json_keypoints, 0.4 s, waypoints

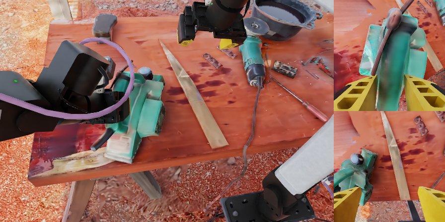R 334 -201 222, 32 4 -95, -9 -99 -7, 81. L 249 14 126, 51 -46 -72, -33 -88 33, 34. Camera -81 2 556, 56 -19 -80, -19 -98 10
{"right": {"points": [296.1, -206.1, 336.0, 338.6, -151.3, 225.9, 330.0, -251.7, 218.9]}, "left": {"points": [187.1, 69.9, 212.3, 239.7, -9.4, 134.4, 257.7, 38.2, 116.7]}}

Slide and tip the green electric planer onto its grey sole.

{"right": {"points": [327.8, -162.7, 309.3, 370.6, -108.5, 199.2, 355.1, -206.8, 190.1]}, "left": {"points": [176.0, 32.7, 202.8, 245.1, 3.9, 108.5, 249.8, 23.3, 108.1]}}
